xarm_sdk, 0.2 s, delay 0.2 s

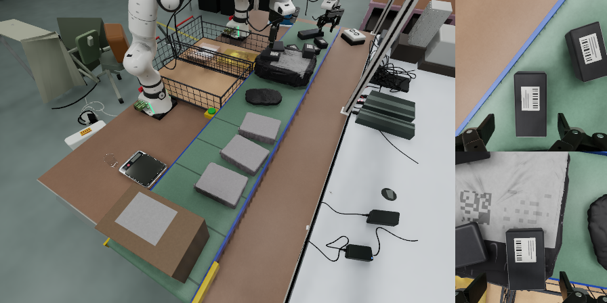R 491 -52 329, 0 0 -100, 23 -97 0, 90. L 654 493 219, 0 0 -100, -74 -67 0, 80. Camera 879 -1129 872, -32 51 -80, 85 52 -1
right.set_servo_cartesian([490.5, -52.4, 329.3, 179.9, -0.1, 13.2])
right.set_gripper_position(848)
left.set_servo_cartesian([654.1, 492.8, 219.0, 179.9, -0.3, -47.7])
left.set_gripper_position(760)

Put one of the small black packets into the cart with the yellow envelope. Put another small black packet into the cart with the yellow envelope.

right.set_servo_cartesian([491.8, -48.2, 286.0, 179.9, -0.2, 13.2])
left.set_servo_cartesian([652.0, 490.6, 175.6, 180.0, -0.4, -47.7])
left.set_gripper_position(757)
